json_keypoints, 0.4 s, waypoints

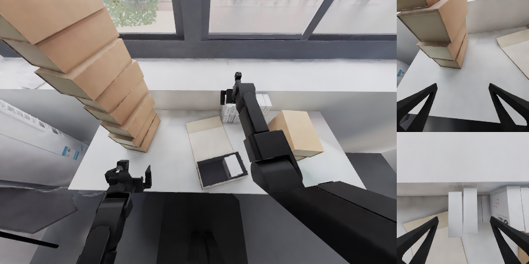R 687 -156 168, 53 -2 -85, -2 -100 1, 100. L 342 274 148, 82 10 -56, 2 -99 -16, 99. Base. Camera 216 23 650, 50 0 -86, 0 -100 0
{"right": {"points": [623.8, -153.4, 269.6, 688.0, -96.0, 166.9, 686.0, -215.5, 168.3]}, "left": {"points": [243.2, 261.8, 215.2, 342.9, 215.6, 138.7, 340.6, 333.1, 157.2]}, "base": [0.0, 0.0, 0.000]}

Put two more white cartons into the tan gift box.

{"right": {"points": [638.2, -152.9, 257.6, 702.0, -94.3, 155.1, 699.1, -214.3, 155.1]}, "left": {"points": [243.2, 262.0, 215.0, 343.1, 215.5, 138.9, 340.6, 333.1, 156.8]}, "base": [-0.2, -0.4, 0.001]}
